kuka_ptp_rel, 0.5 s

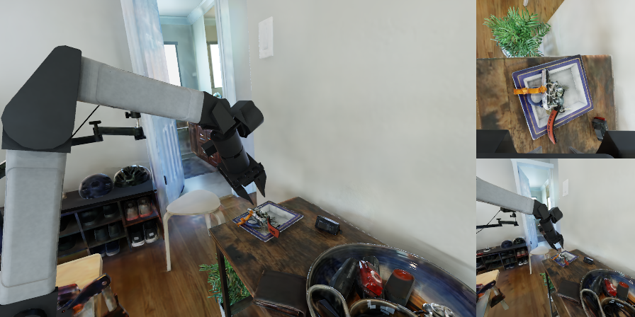R joints 12 109 89 -43 -12 -73, 450 92 135, 40 30 -87, 92 -9 39, 32. Camera 194 -357 410, 41 86 -31, 89 -45 -8

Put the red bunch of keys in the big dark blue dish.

PTP_REL {A1 2.93, A2 1.78, A3 -0.16, A4 1.82, A5 1.16, A6 0.90}
GRIP(32.0)
